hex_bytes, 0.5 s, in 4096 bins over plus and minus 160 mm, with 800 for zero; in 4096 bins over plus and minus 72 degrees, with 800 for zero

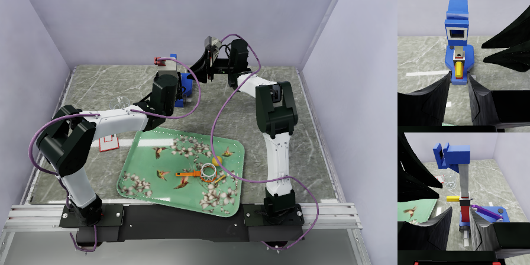R -23 674 687, -100 1 3, 3 2 100, 30. L -86 676 633, 5 20 98, 100 -5 -4, 30. Camera 878, 1 85 53, 100 -1 0

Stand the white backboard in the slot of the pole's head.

7F77FC7FE7F8805800A4E7FB7FB7FB805803806A43
